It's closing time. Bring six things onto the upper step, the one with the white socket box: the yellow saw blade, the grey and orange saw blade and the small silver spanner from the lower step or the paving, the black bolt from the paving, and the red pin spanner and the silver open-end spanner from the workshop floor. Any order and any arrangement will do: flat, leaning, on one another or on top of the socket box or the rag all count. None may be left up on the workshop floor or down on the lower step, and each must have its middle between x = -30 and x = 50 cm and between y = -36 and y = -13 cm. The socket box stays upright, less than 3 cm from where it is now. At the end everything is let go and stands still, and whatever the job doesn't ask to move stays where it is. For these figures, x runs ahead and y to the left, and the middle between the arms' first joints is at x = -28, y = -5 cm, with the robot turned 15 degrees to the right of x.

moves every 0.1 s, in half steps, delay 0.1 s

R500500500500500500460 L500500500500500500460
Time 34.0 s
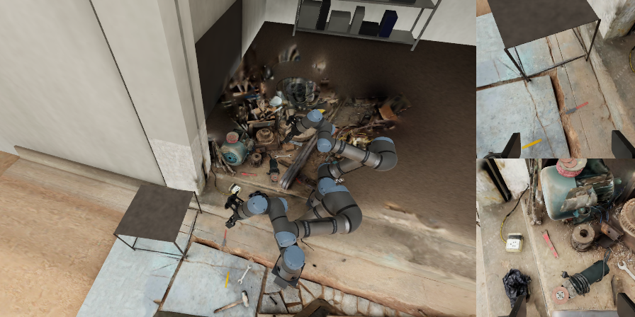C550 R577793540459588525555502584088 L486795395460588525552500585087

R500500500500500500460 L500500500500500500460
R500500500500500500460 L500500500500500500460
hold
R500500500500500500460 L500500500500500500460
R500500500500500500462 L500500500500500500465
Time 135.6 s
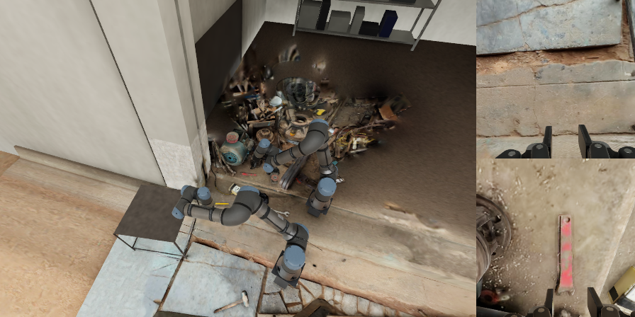C550 R524901560473596503489500401037 L451892443508600497407509536029

R484656502500490500500
R493604500500494500500
R496556501
R498526501
R498512501
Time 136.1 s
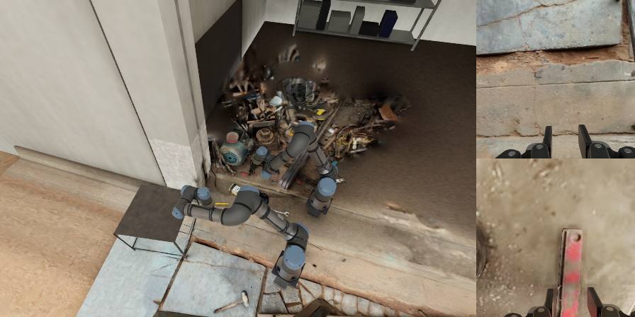C550 R523919560473596502493500400037 L451892443508600497407509536029

R498504501
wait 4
R498500501
R494504502
R494506502
R496508501
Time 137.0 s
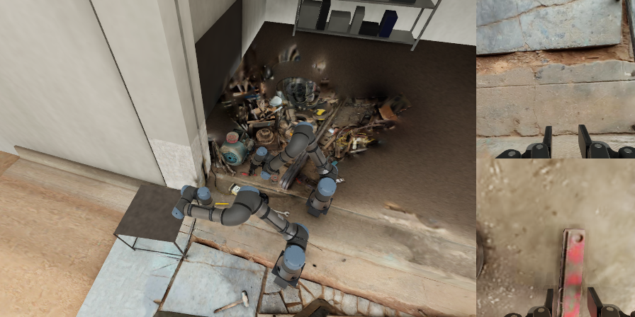C550 R522920560472596502493500400037 L451892443508600497407509536029

R497510500
R500510500
R500508500
R500506500
R500506500
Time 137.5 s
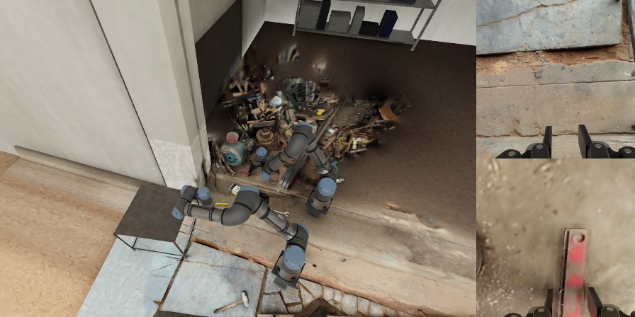C550 R522921560473596502493500400037 L451892443508600497407509536029

R500504500
R500504500500500500463
R500502500500500500463
R500500500500500500463
hold
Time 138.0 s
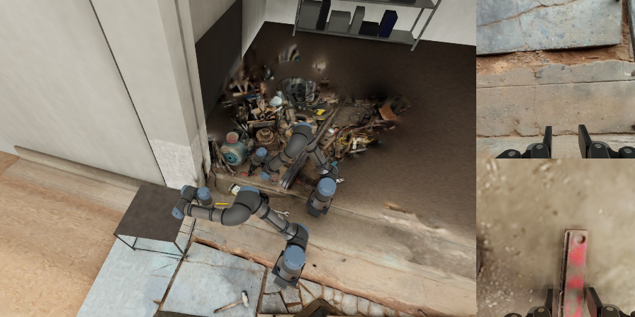C550 R522922560472596502493500400028 L451892443508600497407509536029

R502500499500500500472
R502500499500500500473
R502500499500500500473
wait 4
R500492500
R500484500
R500476500
R497468500
R497466500
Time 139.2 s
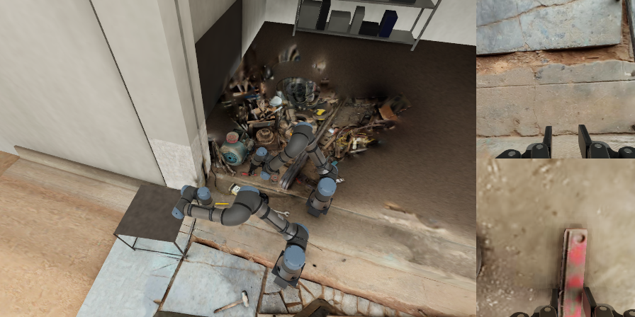C550 R522920560473596502493500400028 L451892443508600497407509536029

R497464500
R497472500
R497480500
R497488500
R497492500
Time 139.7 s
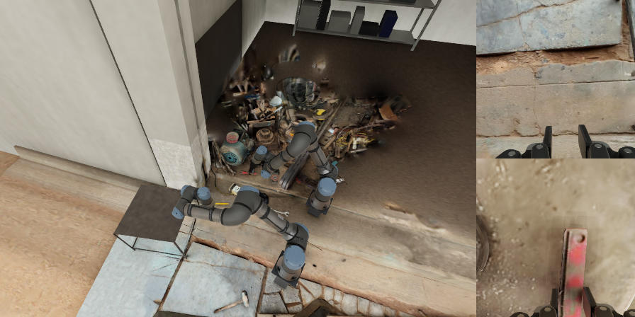C550 R522916560473596502493500400028 L451892443508600497407509536029

R497494500
hold
hold
hold
hold
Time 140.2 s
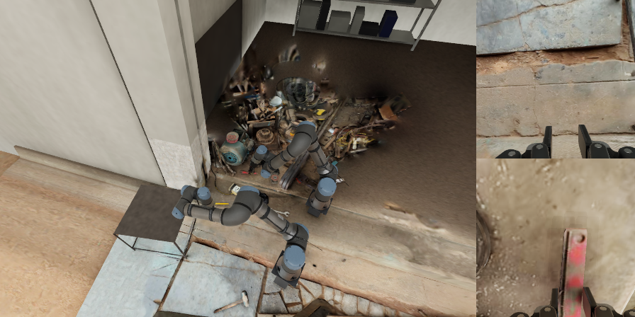C550 R522916560472596502493500400028 L451892443508600497407509536029

hold
R493476473503492500490
R479420411506474505490
R474370350512456509490
R479360334512452509490
R487388365510462507490
R496428411508474504490
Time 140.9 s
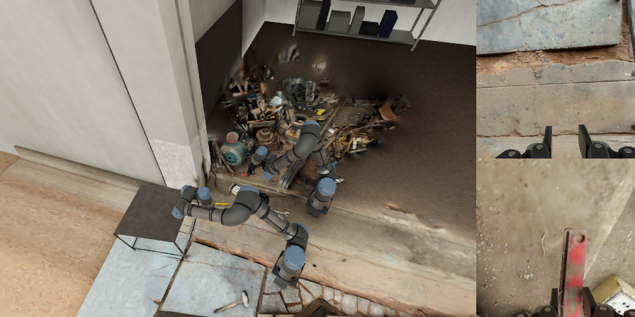C550 R518901544469595501510504401028 L451892443508600497407509536029

R502462452504486502490
R503482478503492500490
R503494490
R502498496
hold
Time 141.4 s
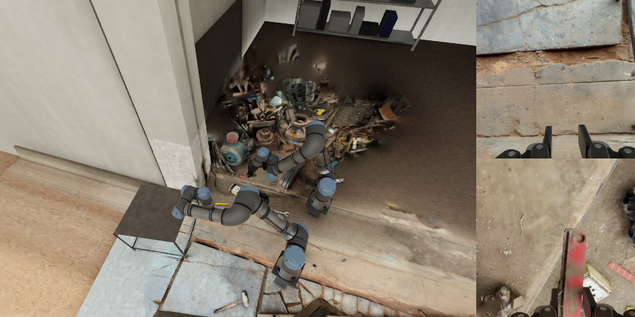C550 R518896538468595501516506401028 L451892443508600497407509536029

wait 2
R484506499499504498490
R440518490496510498490
R374540474495522496490
R306568449494532495490
R249598419494542495490
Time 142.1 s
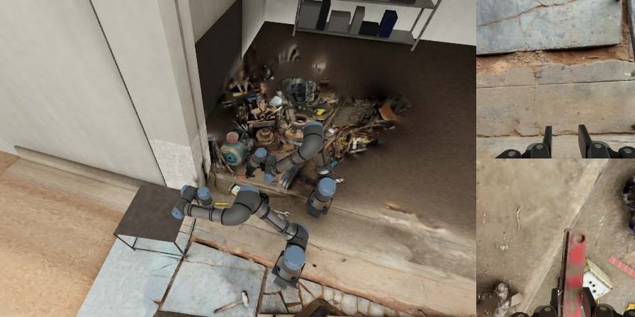C550 R509899536469595501511505401028 L451892443508600497407509536029

R291584428494534495490
R276604405495538496490
R276620385495542496490
R324600403496534498490
R328610391496534498490
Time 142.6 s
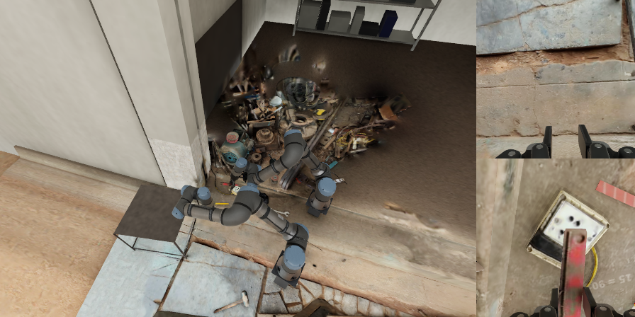C550 R474913522472596504491502400028 L451892443508600497407509536029

R349606393496532498490
R377592407497526500490
R415568431497520500490
R448544456497512500490
R473526477500506500490
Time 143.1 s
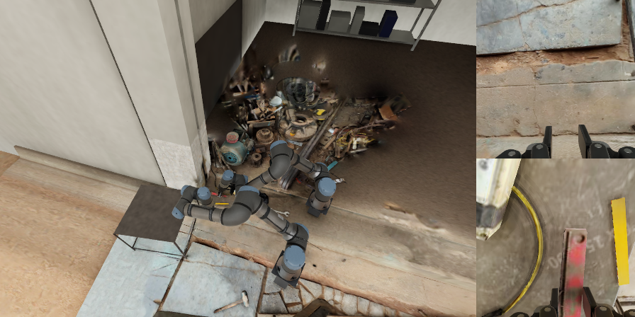C550 R456926509473596507478500403028 L451892443508600497407509536029

R487514490
R494508495
R496506498
R499504498
hold
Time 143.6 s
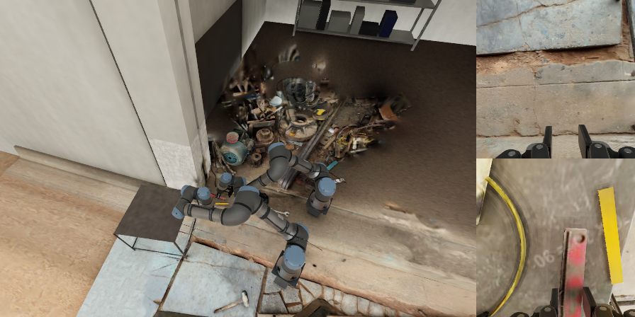C550 R454928507473596507476501403027 L451892443508600497407509536029

hold
hold
R501508502
R501514502
R501514502
R501518502
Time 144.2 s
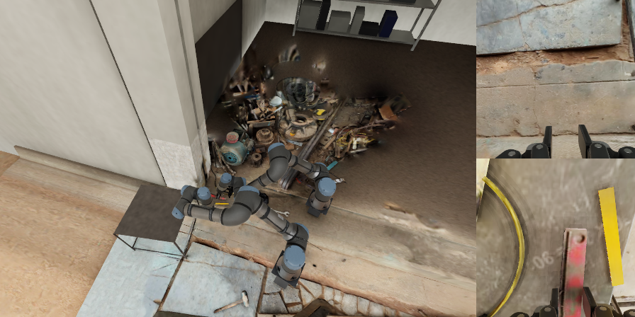C550 R454929507473596507476501403027 L451892443508600497407509536029

R501520502
R498518501
R498518501
R498516501
R498512501498500501514
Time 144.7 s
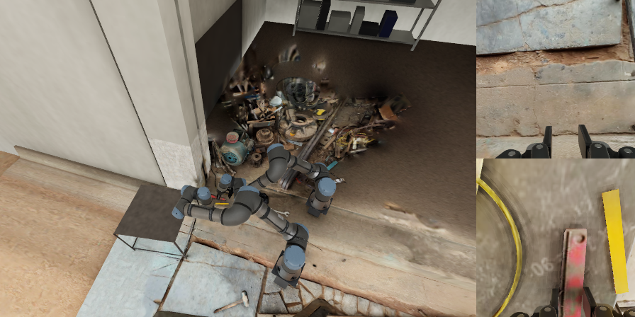C550 R454932507473596507476501403027 L451892443508600497407509536029

R498508501498500501512
R500504500498500501512
R501500502500500500512
R500496503500500500512
R501494502
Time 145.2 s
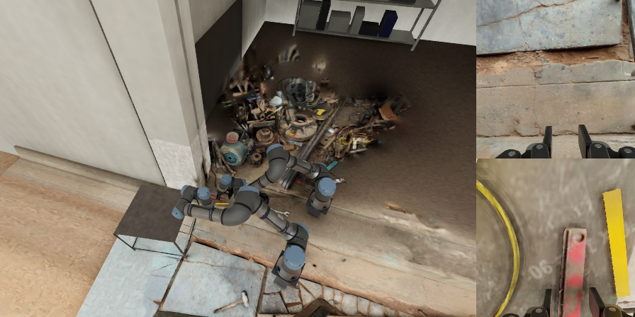C550 R454933507473596507476500403039 L451892443508600497407509536029

R501486502
R501478502
R501468502
R501460502
R501468502
R501474502
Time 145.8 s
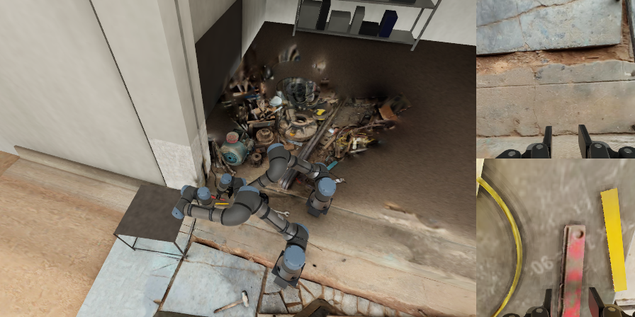C550 R454930507473596507476500403039 L451892443508600497407509536029

R501484502
R500490500
R500492500
R500494500
R500494500
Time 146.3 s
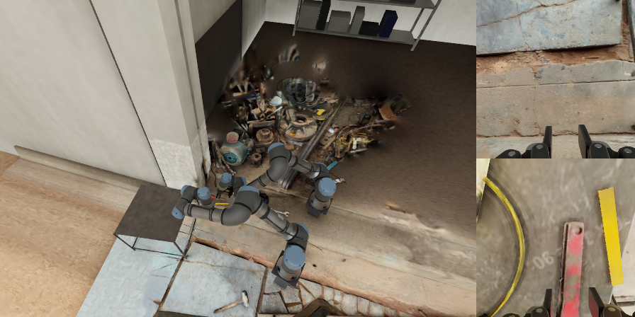C550 R454928507473596507476500403039 L451892443508600497407509536029

hold
hold
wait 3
R508492514500502500500
R534464547500508500500
R576422596500518500500
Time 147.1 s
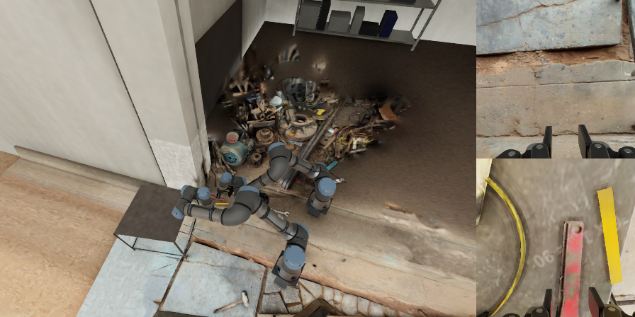C550 R455927508473596507476500403039 L451892443508600497407509536029

R629378648500528500500
R616392630500526500500
R663368660500532500500
R712354676500538500500
R680382643500532500500
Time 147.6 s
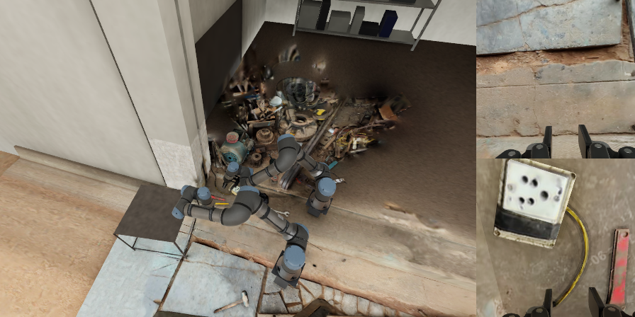C550 R471912526474596510465500406039 L451892443508600497407509536029

R727372653500538500500
R674410608500528500500
R716404614500534500500
R748406610500538500500
R705426585500530500500
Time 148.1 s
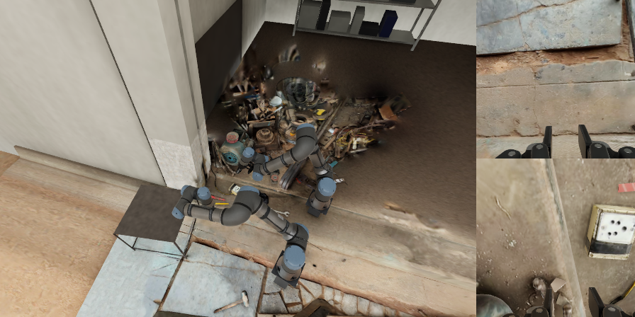C550 R504893549477596515447500415039 L451892443508600497407509536029

R719432577500532500500
R701446560500528500500
R668458545500524500500
R620472531500516500500
R575486517500510500500
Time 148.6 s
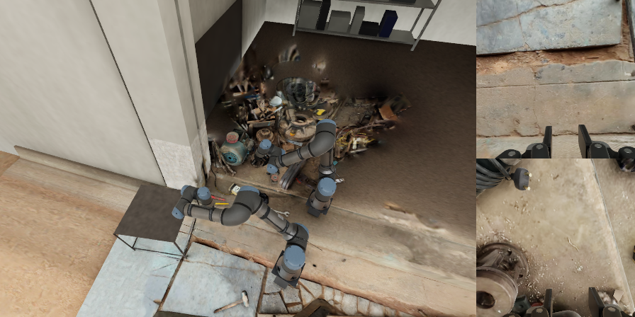C550 R534883559479596518435500424039 L451892443508600497407509536029

R539494509
R520498503
R508500501
hold
hold
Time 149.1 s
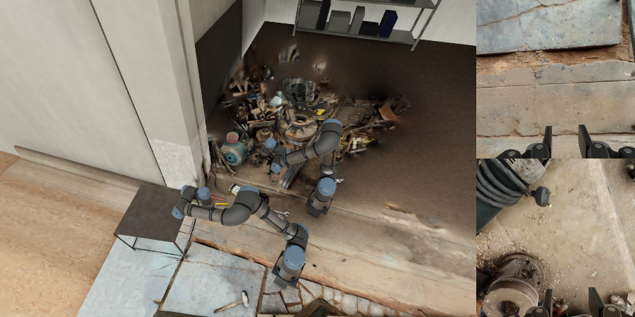C550 R539882560479596519434500425039 L451892443508600497407509536029

hold
hold
hold
hold
hold
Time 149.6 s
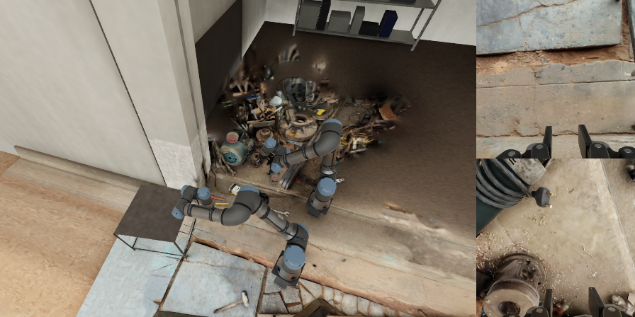C550 R539883560479596519433500425039 L451892443508600497407509536029

hold
hold
hold
hold
hold
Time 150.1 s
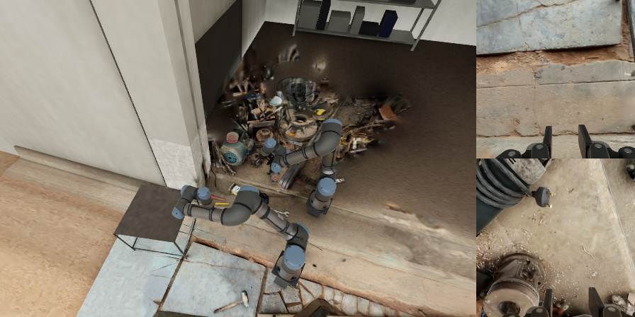C550 R539883560479596519433500425039 L451892443508600497407509536029

hold
hold
hold
hold
hold
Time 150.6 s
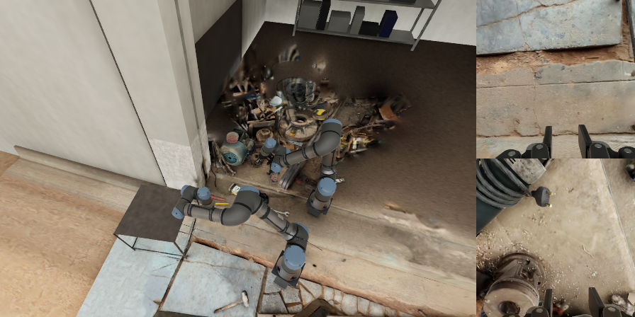C550 R539883560479596519433500425039 L451892443508600497407509536029

done
